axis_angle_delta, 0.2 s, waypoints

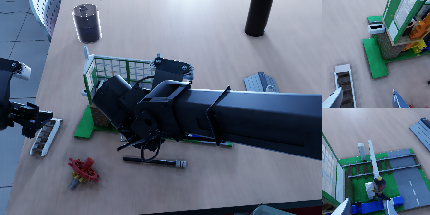R 411 -16 129, 80 -31 -51, -38 -92 -5, 35. L 402 258 125, 65 -46 -61, -48 -87 14, 51. Camera -55 22 601, 70 -2 -72, -3 -100 0

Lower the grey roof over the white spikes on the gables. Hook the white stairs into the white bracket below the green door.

right position: 1.2 -2.9 0.4; rotation: -0.25 -0.15 -0.96 3.7; gripper: 3.6
left position: 0.1 0.3 -1.1; rotation: 0.28 0.86 0.43 5.3; gripper: 5.2
